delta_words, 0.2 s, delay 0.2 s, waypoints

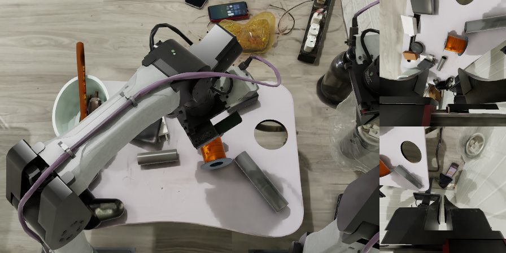R 300 640 274, 0 100 7, 99 0 10, 6. L -27 677 284, 16 98 14, 47 5 -88, 82. Camera 833, -4 92 38, 100 5 0

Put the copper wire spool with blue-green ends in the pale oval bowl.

R near 1 tipaway 0 L right 34 down 38 near 21 tipnear 5 cw 14 tipleft 5 open 4
